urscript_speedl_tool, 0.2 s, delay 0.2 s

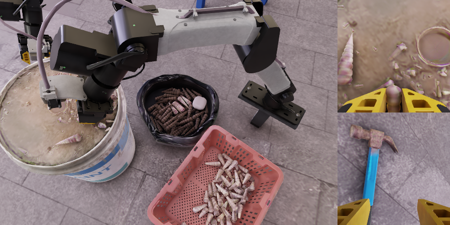R -484 658 550, -22 86 -46, -82 -42 -38, 47. L -200 467 236, -57 80 -18, -30 0 95, 14. Camera 845, -1 89 45, 100 1 0

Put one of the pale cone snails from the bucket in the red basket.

speedl(in_tool([0.000, 0.000, 0.000, 0.00, 0.00, 0.00]), a=5) # right
rq_move(125) # right
speedl(in_tool([0.021, -0.014, -0.161, -0.07, 0.13, 0.06]), a=5) # left
rq_move(234) # left
